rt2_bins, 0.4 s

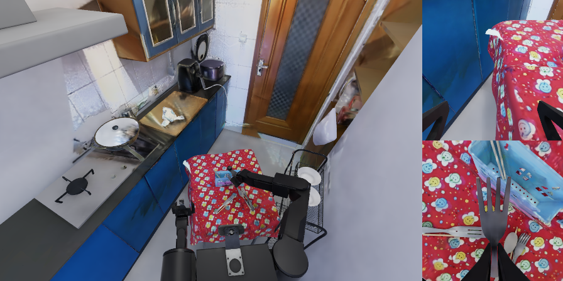R 528 -112 167, 30 24 -92, 65 -76 1, 7. L 438 241 97, 92 2 -39, 2 -100 0, 99. Camera -116 79 1253, 70 -4 -71, -7 -100 -1

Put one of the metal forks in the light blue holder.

0 157 153 163 159 82 135 255 128 128 128 128 128 128 2
